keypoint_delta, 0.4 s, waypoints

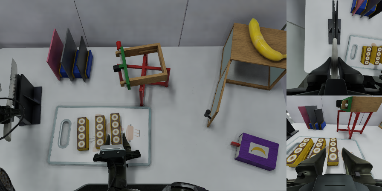R -106 934 260, -8 35 93, 100 -2 9, 45. L -444 826 295, -1 99 17, 99 0 11, 18. Camera 999, -1 91 41, 100 2 0

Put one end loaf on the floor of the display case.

R497521513491499498499502501 L500512510481502483517502488
